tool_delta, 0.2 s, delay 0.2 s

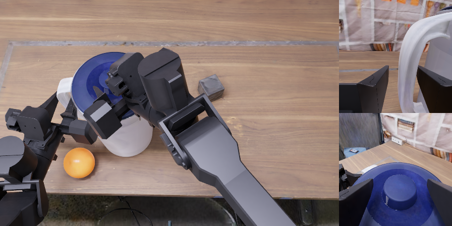R -102 496 306, -66 39 64, 70 1 71, 69. L -226 603 324, 22 7 97, 97 -10 -21, 35. Camera 794, 0 90 43, 100 0 0

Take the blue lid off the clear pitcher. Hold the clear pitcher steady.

R495500506500500500501 L499500501500500500501
